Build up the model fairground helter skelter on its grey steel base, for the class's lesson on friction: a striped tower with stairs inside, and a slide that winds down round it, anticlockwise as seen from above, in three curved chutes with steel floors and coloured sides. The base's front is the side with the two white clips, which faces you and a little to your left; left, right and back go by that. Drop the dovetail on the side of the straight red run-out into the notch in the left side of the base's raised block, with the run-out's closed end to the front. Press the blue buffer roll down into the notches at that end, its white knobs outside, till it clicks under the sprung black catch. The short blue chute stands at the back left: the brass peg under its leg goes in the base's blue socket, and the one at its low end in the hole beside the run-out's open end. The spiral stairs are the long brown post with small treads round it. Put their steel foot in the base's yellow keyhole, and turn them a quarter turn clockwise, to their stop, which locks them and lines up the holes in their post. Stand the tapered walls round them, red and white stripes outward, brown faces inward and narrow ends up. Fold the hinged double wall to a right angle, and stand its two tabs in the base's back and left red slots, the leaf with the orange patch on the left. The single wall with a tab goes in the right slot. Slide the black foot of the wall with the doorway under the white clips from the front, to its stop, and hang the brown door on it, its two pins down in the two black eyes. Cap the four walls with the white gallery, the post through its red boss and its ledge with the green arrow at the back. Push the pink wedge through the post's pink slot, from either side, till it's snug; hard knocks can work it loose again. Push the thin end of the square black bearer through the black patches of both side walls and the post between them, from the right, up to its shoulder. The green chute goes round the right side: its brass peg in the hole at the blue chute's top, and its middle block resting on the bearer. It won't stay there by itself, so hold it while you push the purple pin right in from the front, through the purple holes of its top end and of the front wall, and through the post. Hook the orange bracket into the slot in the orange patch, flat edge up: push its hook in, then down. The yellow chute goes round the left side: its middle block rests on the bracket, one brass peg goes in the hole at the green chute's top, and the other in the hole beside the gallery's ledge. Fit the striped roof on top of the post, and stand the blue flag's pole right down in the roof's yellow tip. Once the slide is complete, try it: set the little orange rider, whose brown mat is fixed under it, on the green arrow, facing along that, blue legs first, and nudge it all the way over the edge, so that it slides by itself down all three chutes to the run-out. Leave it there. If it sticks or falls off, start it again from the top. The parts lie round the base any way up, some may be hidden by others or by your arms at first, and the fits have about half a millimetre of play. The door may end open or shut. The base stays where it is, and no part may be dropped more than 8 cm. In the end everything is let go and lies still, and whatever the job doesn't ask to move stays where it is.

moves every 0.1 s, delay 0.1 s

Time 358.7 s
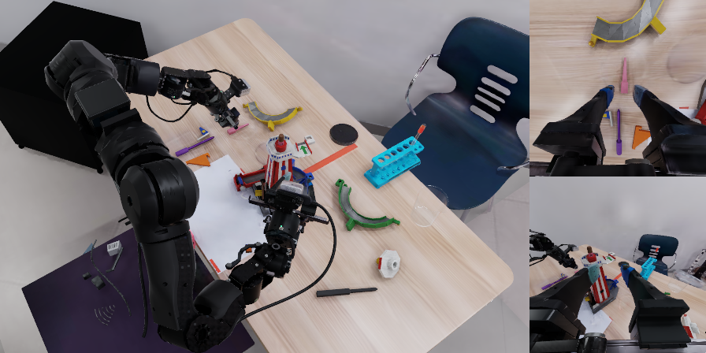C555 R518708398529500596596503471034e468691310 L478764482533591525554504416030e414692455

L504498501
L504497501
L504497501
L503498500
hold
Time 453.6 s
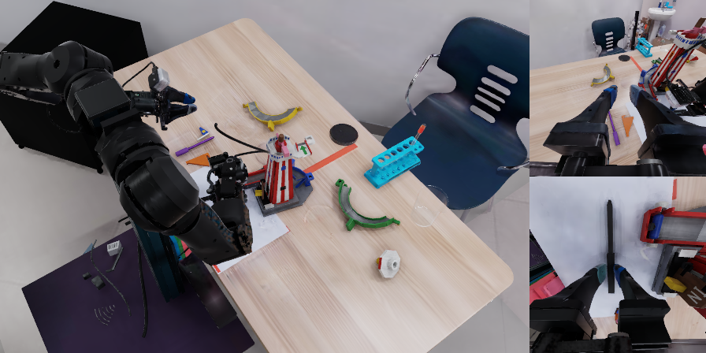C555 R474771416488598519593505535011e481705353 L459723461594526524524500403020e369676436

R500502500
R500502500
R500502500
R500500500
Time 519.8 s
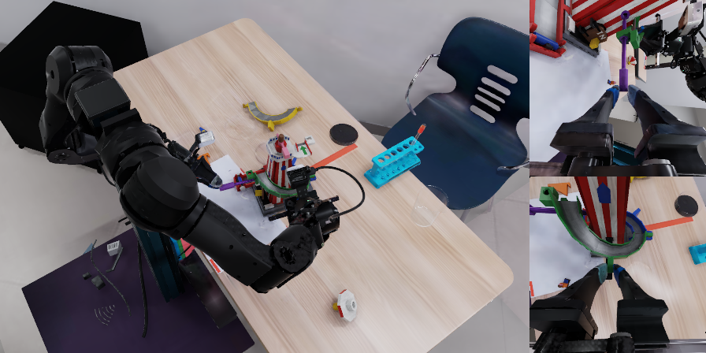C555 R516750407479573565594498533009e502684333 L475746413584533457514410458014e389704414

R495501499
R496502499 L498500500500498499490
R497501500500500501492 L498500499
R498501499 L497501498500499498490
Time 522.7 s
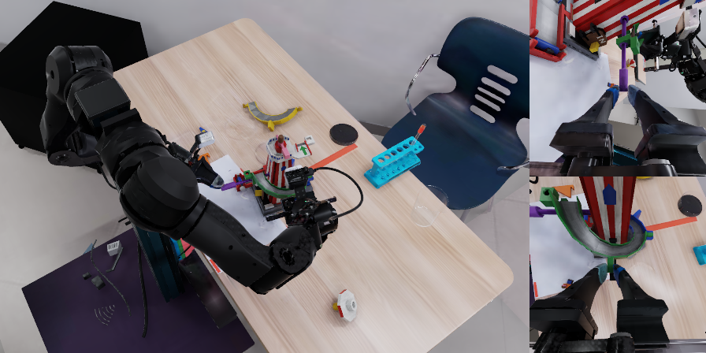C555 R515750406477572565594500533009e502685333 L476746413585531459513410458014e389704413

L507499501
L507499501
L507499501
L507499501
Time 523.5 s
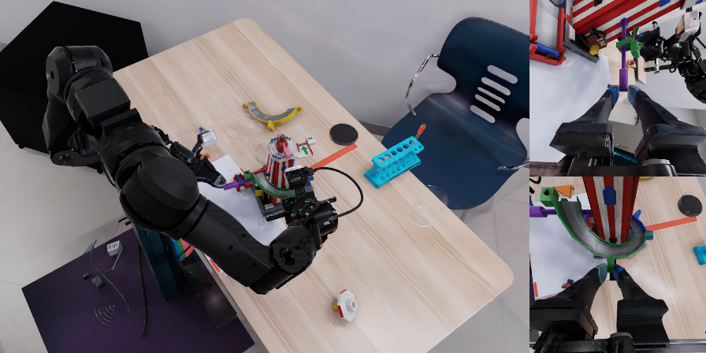C555 R515750406477572565594500533009e502685333 L478746414585531458512410458014e391705414

L508499501
L508499502
L500500500
L500500500500500500490
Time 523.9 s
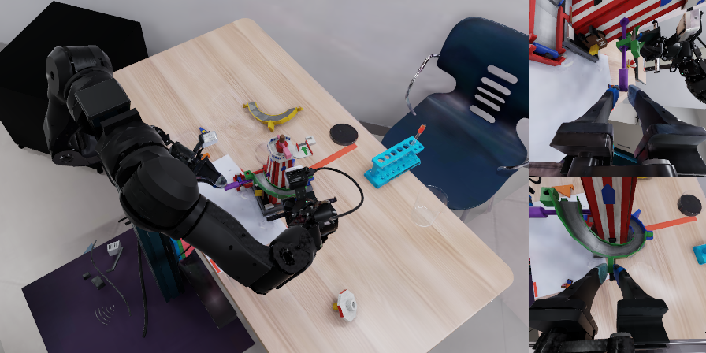C555 R515750406477572565595500532009e502685333 L478746414585532458512410458014e391705414

hold
L502499501
L503499500
L502499500
L501498501500500501490
L500498501
L500500500500500500490
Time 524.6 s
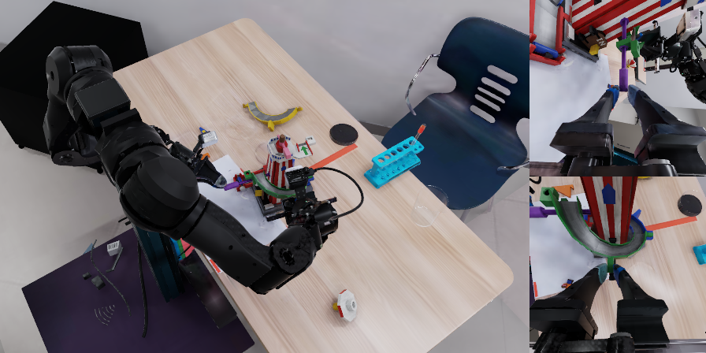C555 R515750406477572565595500533009e502685333 L478746414585532458513410458014e391705414

hold
hold
hold
hold
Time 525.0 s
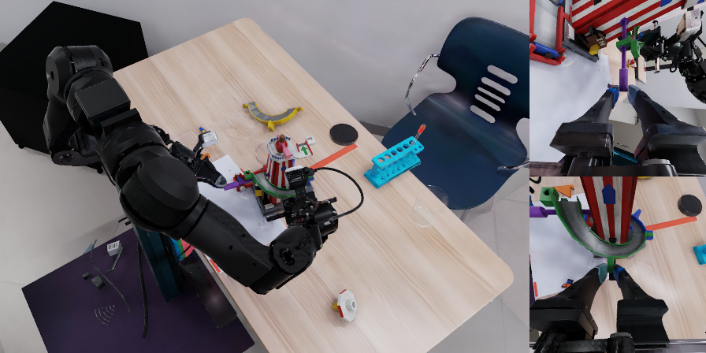C555 R515750406477572565595500533009e502685333 L478746414585532458513410458014e391705414

L500499500500500500490
L501499501
L501499501500500501490
L501499501
L501498502
L501498503499500502490
L501499502
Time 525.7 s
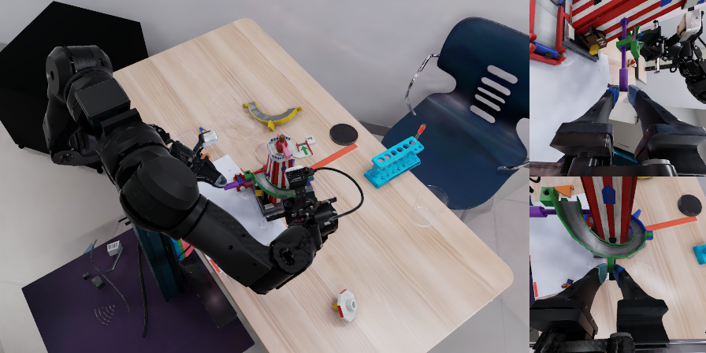C555 R515750406477572565595500533009e502685333 L478746414584533458514410458014e391705414

L501500502
hold
hold
hold
hold
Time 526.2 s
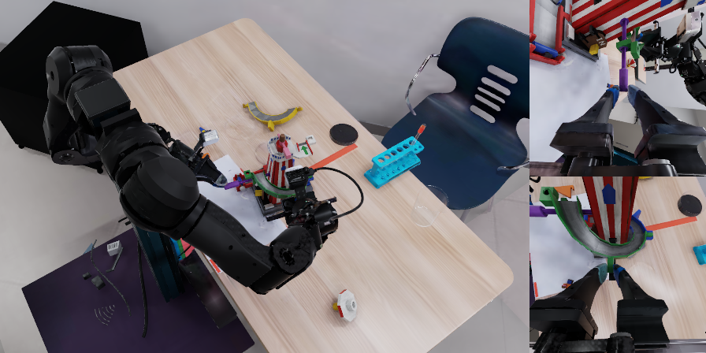C555 R515750406477572565595500533009e502685333 L478745414584533457515410459014e391705415

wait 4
L500500501501500499490
hold
hold
L502500501
L503500502
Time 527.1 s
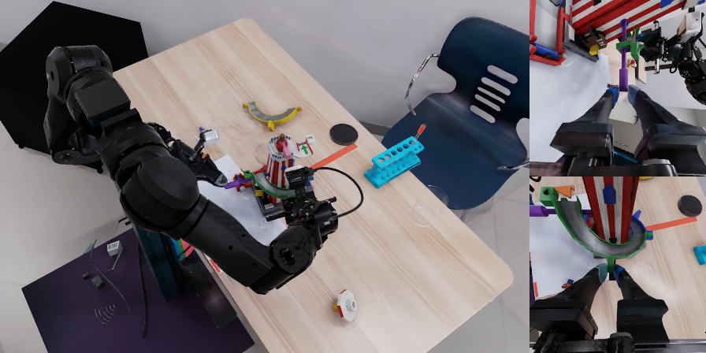C555 R515750406477572565594500533009e502685333 L478745414584533457514410458014e391705415

L503499502
L504499501
L500500500
hold
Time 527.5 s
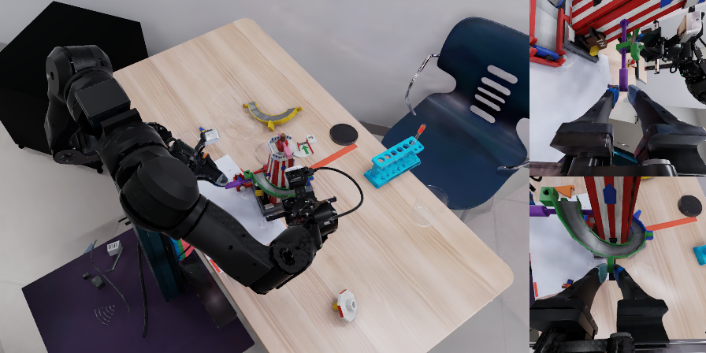C555 R515750407477572565594500533009e502685333 L479746414584533457514411458014e391705415

L499500500
L499500499
hold
hold
hold
L501499499
L502499501
L503499501
L504499502
L504499501
L504499502
L500500500
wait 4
L501499500499499502490
L501499501503499503490
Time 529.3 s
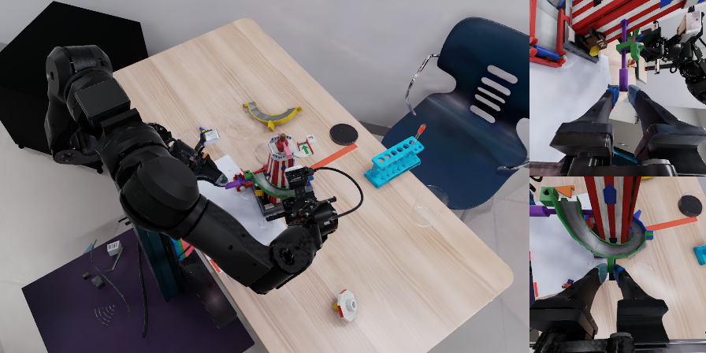C555 R515750407477572565594500533009e502685333 L479746414584533457514410458014e391705415

L501499501506499505490
L502499500506499504490
L501499499505499504490
L501499500499499500490
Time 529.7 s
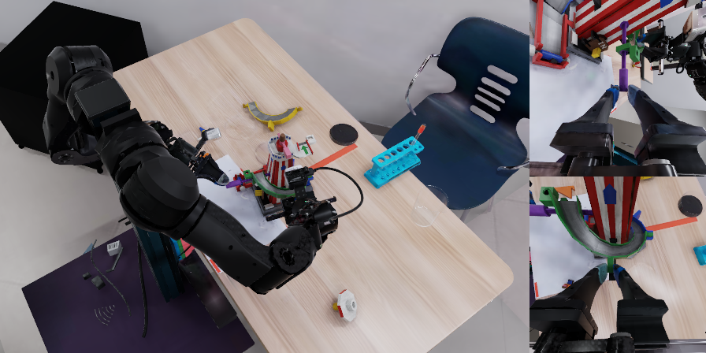C555 R515750407477572565594501533009e502685333 L479745415583540460518415451014e391705414

L501499502494500498490
L501500503491500496490
L501500502491501496490
L502500501492501497490
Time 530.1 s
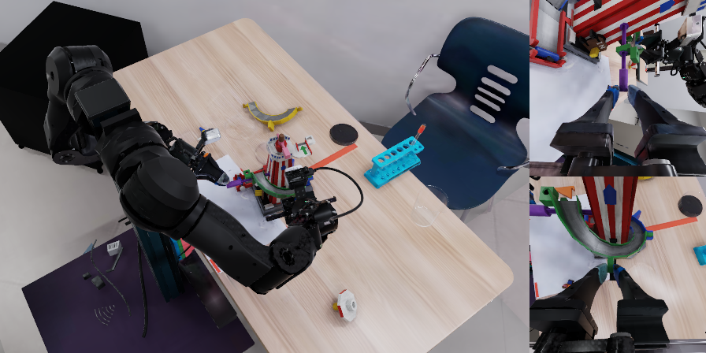C555 R515750407477572565594501533009e502685333 L480745415584534458516410459014e391705414

L502499501493501497490e509504496
L502500501499501499490e506503493
L502501501504500502490
L501500501506499503490
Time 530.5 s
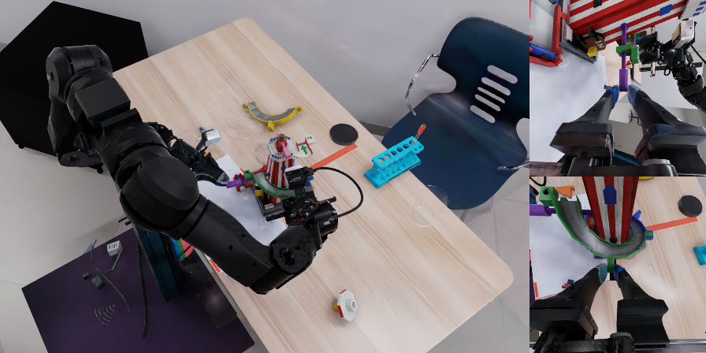C555 R515750407477572565594500533009e502685333 L480745415584530455513408464014e393706414

L500500500505499503490
hold
hold
hold
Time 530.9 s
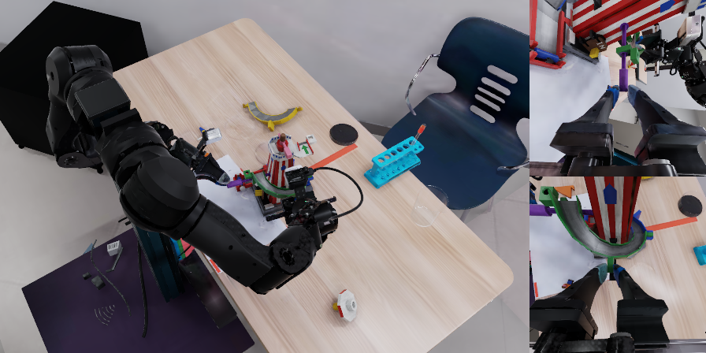C555 R515750407477572565594500533009e502685333 L480745415584534457515411458014e393706413

hold
L500501500
hold
L501501499504500501490
L501501499508500501490
L501501499508500502490
L501500499507500502490
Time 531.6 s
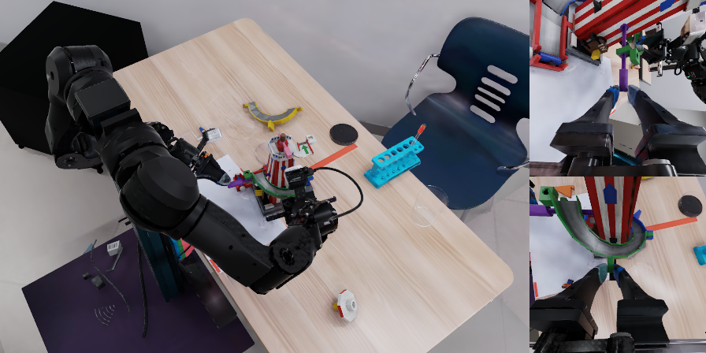C555 R515750407477572565594500533009e502685333 L480745415584538460517414452014e393705412

L501500500501500500490
L501499502494500498490
L501499502491501496490e503502510
L501500501492502496490e504502510
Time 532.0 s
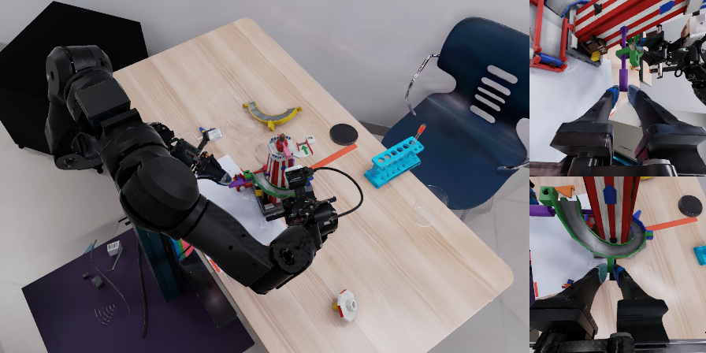C555 R515750407477572565594500533009e502685333 L481745415584537461517412455014e393705412

L501500501494502497490
L502500501494502497490
L502500501500501499490
L502500501507501502490
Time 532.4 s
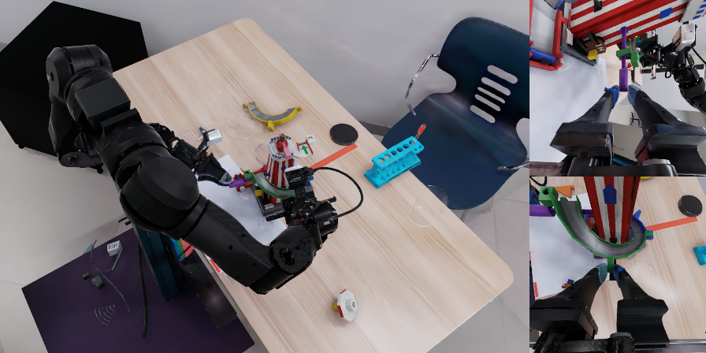C555 R515750407477572565594500533009e502685333 L481745415585530457514408463014e394706414

L502500500510501504490
L500500500500500500490
L500500500500500500490
hold
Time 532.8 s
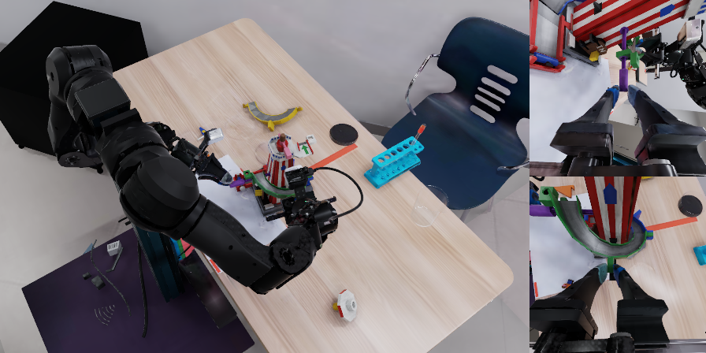C555 R515750406477572565594500533009e502685333 L481745415585534459515410458014e394706414

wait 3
R500499501
R501499502 L501500500
R501499502 L501500500497501498490
R500498503 L502500501493501496490
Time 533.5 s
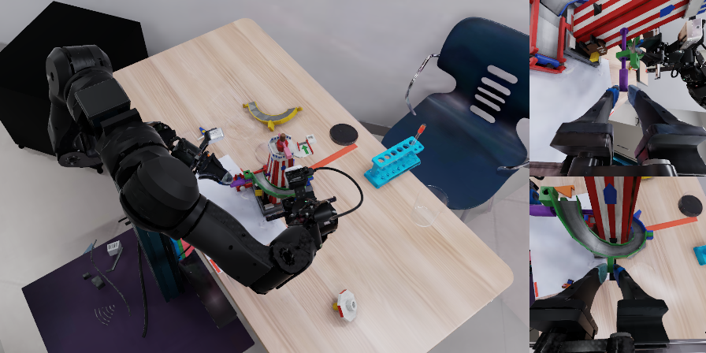C555 R515750407477572565594501533009e502685333 L482745415585534459515411458014e394706414

R500498503 L502500501491501496490
R500499503 L502500502492501496490
R500498503 L502500501499501499490
R500498503 L502501501506501502490
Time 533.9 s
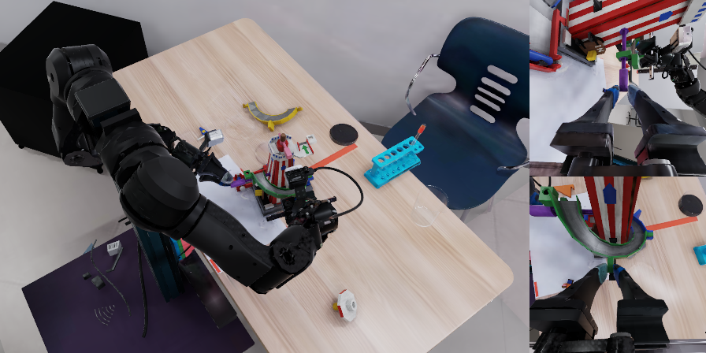C555 R515750407477572565594501533009e502685333 L482745415586526456511406467014e395707415

R500500500 L500500500500500500490
L500500500500500500490
hold
hold
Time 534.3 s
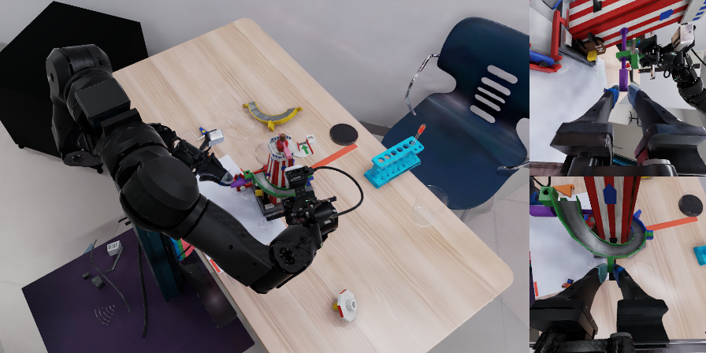C555 R515750407477573565594500533009e502685333 L482745415585528456512407465014e395707415

hold
hold
hold
hold
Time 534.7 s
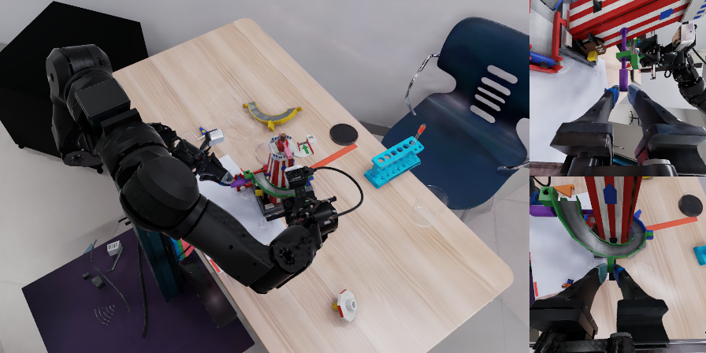C555 R515750407477572565594500533009e502685333 L482746415585528456512407464014e395707415

L500500500503500501490
L500500500506500503490
L499500500508500504490
L500499500509500504490
L501499499508500503490
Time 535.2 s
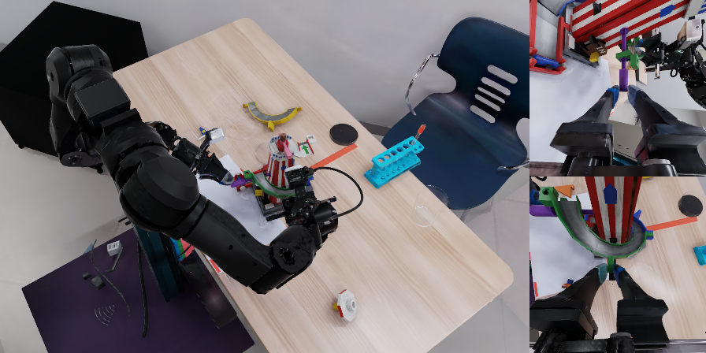C555 R515750407477572565594500533009e502685333 L482745415584534458514411458014e394706414

L501500498506500502490
L502499500500500499490
L502499501494500497490
L502499501491500496490
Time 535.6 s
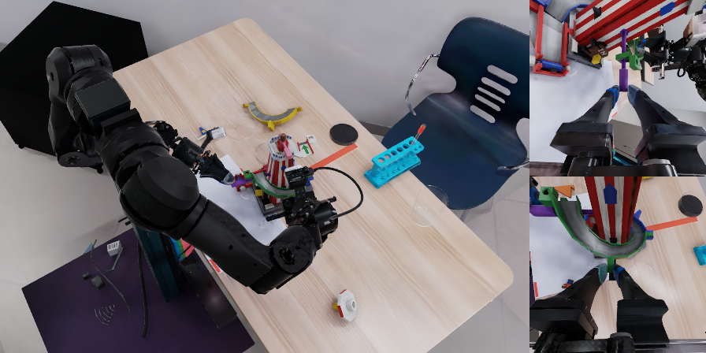C555 R515750407477572565594500533009e502685333 L482745416584538461517414452014e394706414

L502499501491501496490
L502500501498501499490
L502500501506501502490
L502500500510500504490
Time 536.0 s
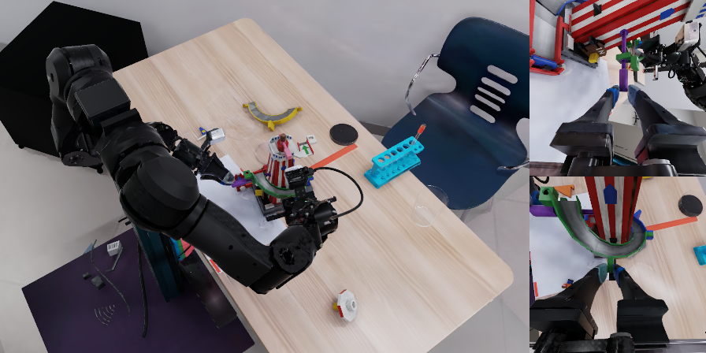C555 R515750407477572565594500533009e502685333 L483745416584533458514410458014e395706415

L502500500509500504490
L503499501501500500490
L503498501494500497490
L502499502495500498490
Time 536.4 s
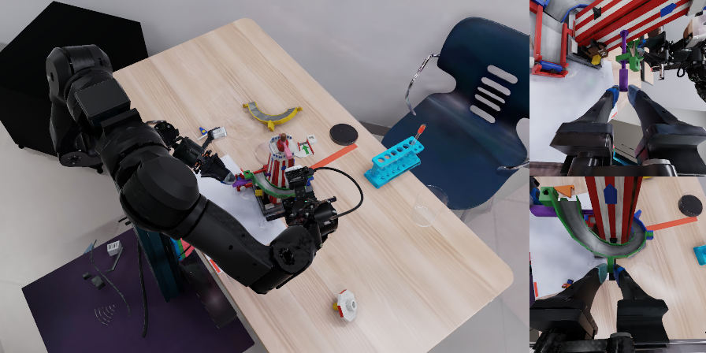C555 R515750406477572565594500533009e502685333 L483745416583538460516414452014e394706414

L502499502
L502499501
L503499501
L502499502
L502499502
L502499502
L502499501
L502498501502500500490
L501498501504499501490
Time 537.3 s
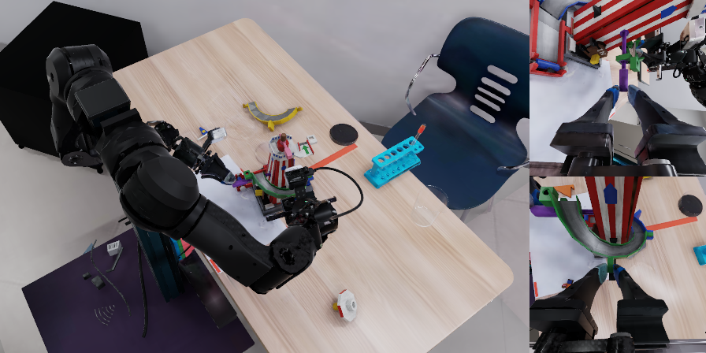C555 R515750406477572565594500533009e502685333 L483746416584536459516412455014e395706414

L501499501506499502490
L501498500506499502490
L502498502500500500490
L503498503493500497490
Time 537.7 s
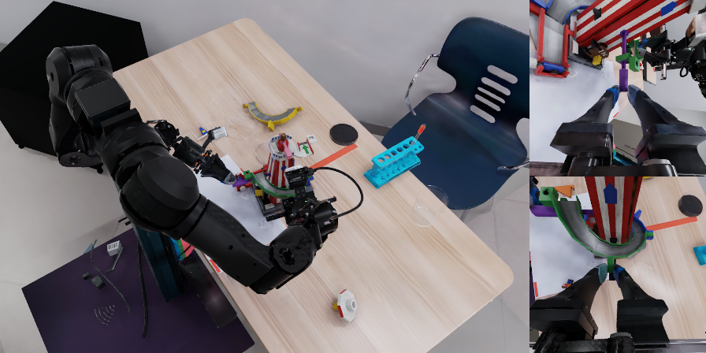C555 R515750406477572565594501533009e502685333 L483745416583541461518416449014e394706414

L504498503491500496490
L505497504492500496490
L505498503499500498490
L506498503506499501490
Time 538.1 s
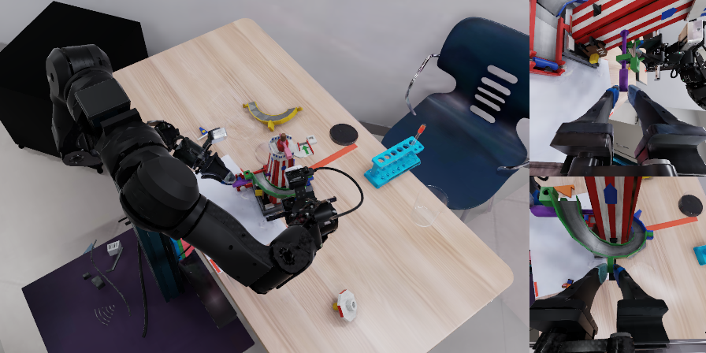C555 R515750406477572565594501533009e502685333 L483745416584534457515411458014e395707415

L506498503509499503490
L506498502509499503490
L506496503501498499490
L506496503494498496490
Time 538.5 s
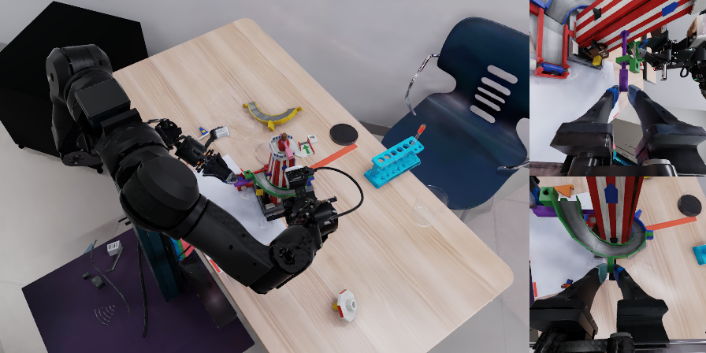C555 R515750407477572565594500533009e502685333 L484746416582542461518416449014e395707415

L505497504494499496490
L505497504497500497490
L505497504
L505496504
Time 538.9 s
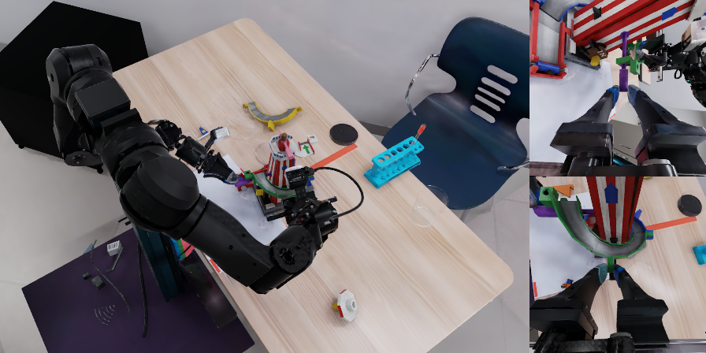C555 R515750407477572565594500533009e502685333 L485746416583537458516412454014e396707415

L505496504
L505496503
L505496503
L505496504
L504497504
L505496504
R500500500 L504496504498499498490
R500500501 L503496504496499498490
L503496504494500497490
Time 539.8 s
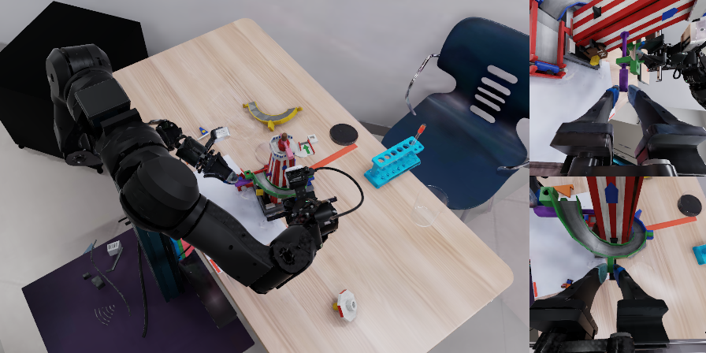C555 R515750406477572565594500533009e502685333 L485746416583536457516412456014e397707415

L503495504493500497490
L503496503499500499490
L503497503505499500490
L503497502507499501490
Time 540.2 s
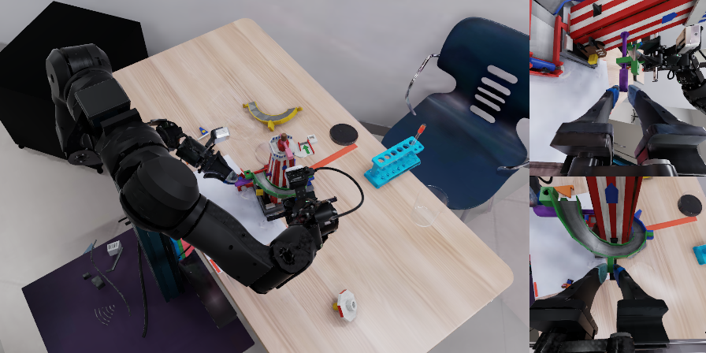C555 R515750407477572565594501533009e502685333 L485745416583533455515409460014e397707416

L504497501506499502490
L504497502502499500490
L504496503498499498490
L504496503497499497490
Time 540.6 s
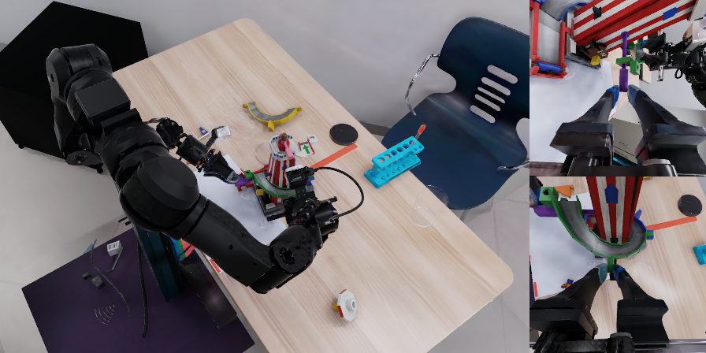C555 R515750407477572565594501533009e502685333 L485745416582538457517413455014e397707416

L504496504499499497490
L504496504
L504495503
L504495503
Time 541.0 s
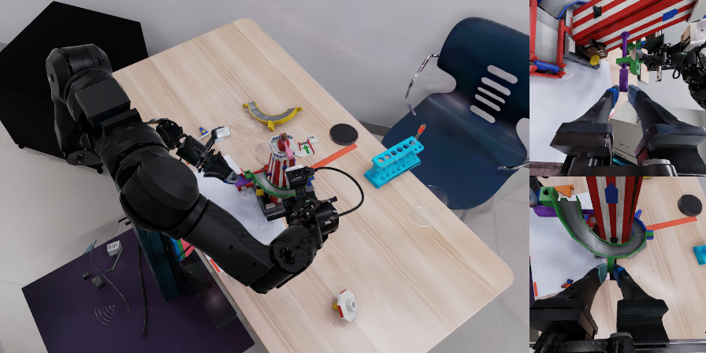C555 R515750407477572565594501533009e502685333 L485746416583536457516412456014e397707416

L504496503
L503497504
L504496504
L504495504
L502498501500500499490
L500501499500500500490
R500500501500500500514 L501500499500500500514
R501500501500500500507 L501500500500500500514
L499499499500500500511
R507497499 L495499495
R506497500 L492500494
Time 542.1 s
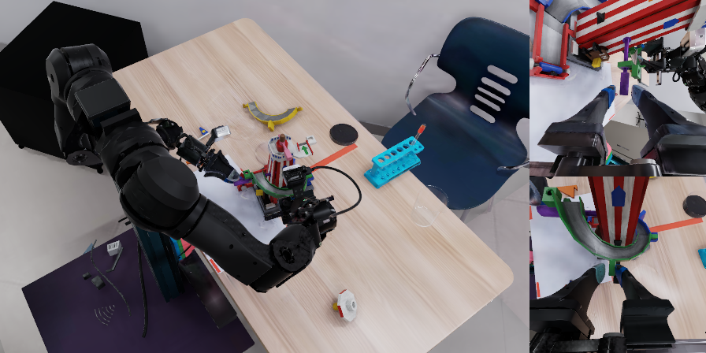C555 R513750407475572564594502535016e502685334 L485746417584537459518412457025e396707416

R505498501 L490500492
R504499500 L488501491502500498500
R503499500 L488500490503497497500
R502499499 L488502488502497497500
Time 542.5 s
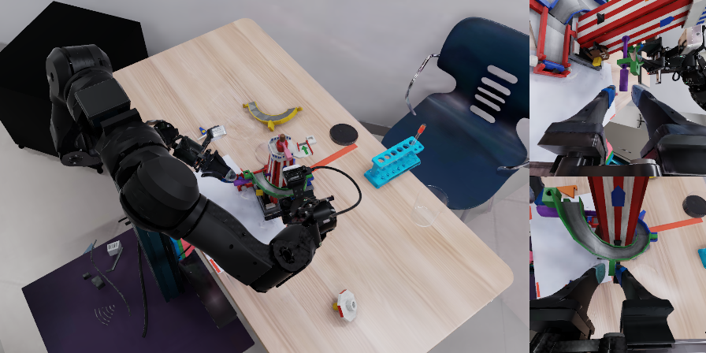C555 R513750407475572564594502534015e502685334 L483745417585536463517413454025e394706414

L490500486502498497500
L493500489
L496499490502496496500
L498500492505491493500e491494490
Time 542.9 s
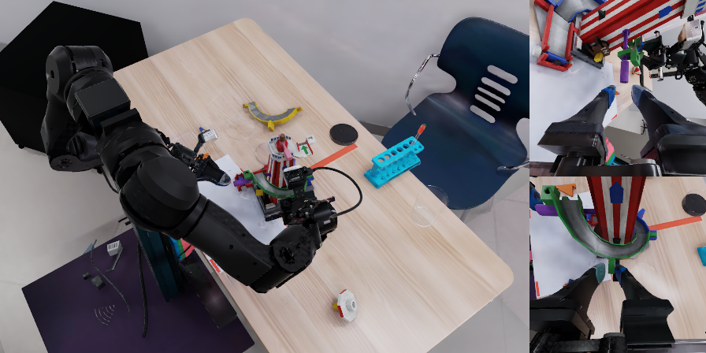C555 R514751407476573564594502534015e502685333 L480746416589535470517414451025e390704410

L498500488503493494475e491494494
L497502483502498497475
L498502490501500499487
L500501492
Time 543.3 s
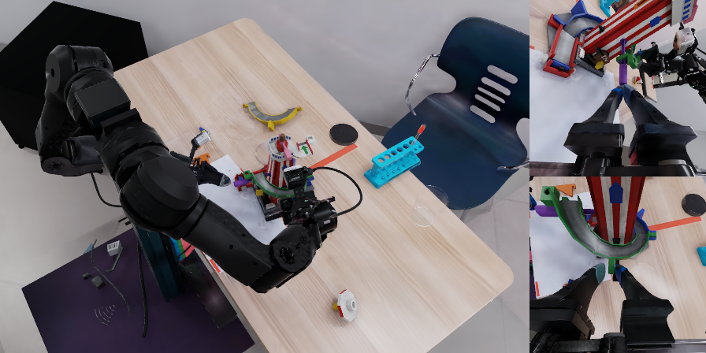C555 R514750407476573564594501534015e502685333 L481745416594530483517417447000e388703407

L500500493499503500500e498500509
L500500493499503500500e497500509
L498501493500504500500
L500499495500503499500
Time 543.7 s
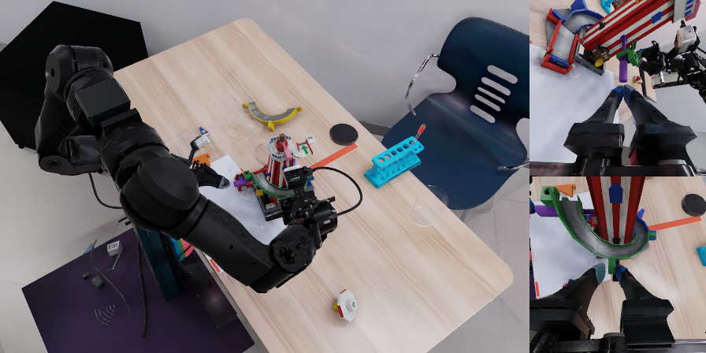C555 R514750407476573564594501534015e502685333 L480746415594530484518416448000e388703408

L500499494499503500500
L500499495
L500499497
hold
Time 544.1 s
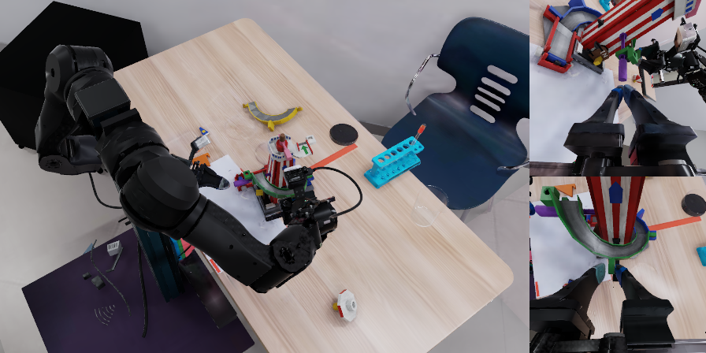C555 R514750407476573564594501534015e502685333 L480746414594530482517416448000e388703408

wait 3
L501500498500501499500
L501501496500503499500
L502501498
L502502501
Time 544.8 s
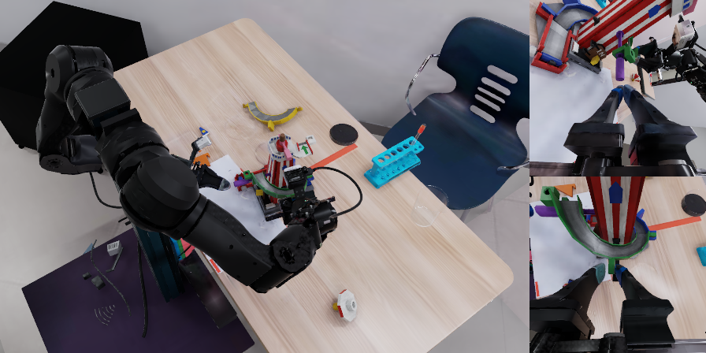C555 R514750407476573564594501534015e502685333 L481746413594529479515416448000e388703409

L503501502e500501509
L503501501e500501509
L502501502
L502500503
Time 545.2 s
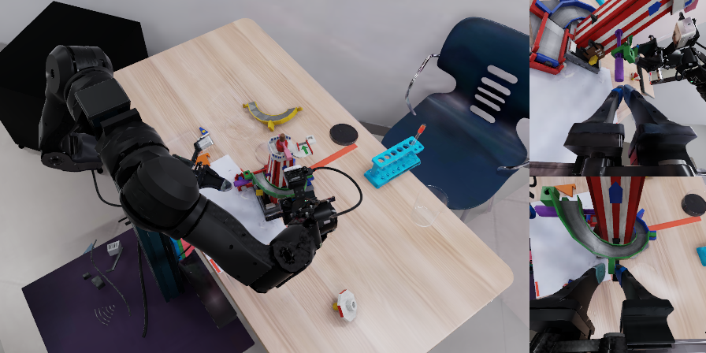C555 R514750407476573564594501534015e502685333 L482746412593529478513416448000e388703411

L502500503
L502499502
L502499502
L503499502
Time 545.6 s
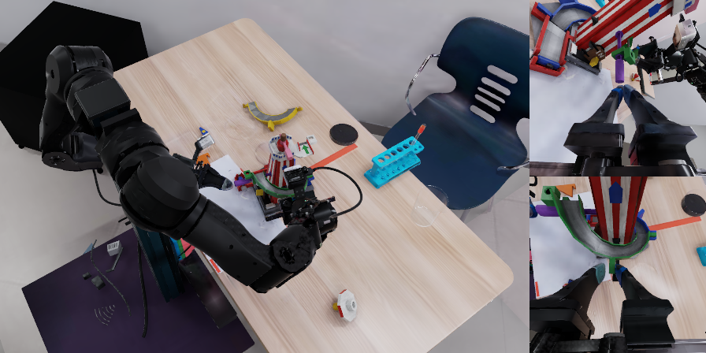C555 R514750407476573564594501534015e502685333 L482746413593529478514416448000e389703412

L503499503
L503499503e500501507
L504499503e501501507
L504499503
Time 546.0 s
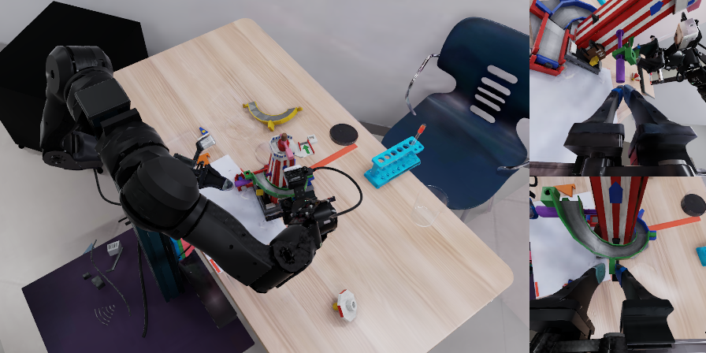C555 R514750407476573564594501534015e502685333 L483746413593530477514416448000e389704413

L505498504
L500500500500500500500
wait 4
L499499502500498499500
L497499503500497499500
